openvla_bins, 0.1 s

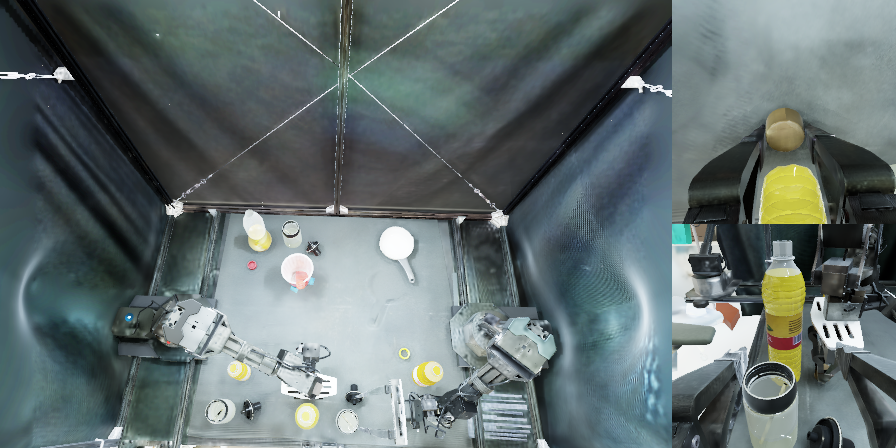R 64 483 980, -100 3 -3, -4 -90 43, 67. L -78 494 1132, -3 43 90, 100 3 2, 29. Camera 1250, 2 -44 -90

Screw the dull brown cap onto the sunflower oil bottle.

128 128 128 128 128 128 254 126 124 121 128 128 128 0
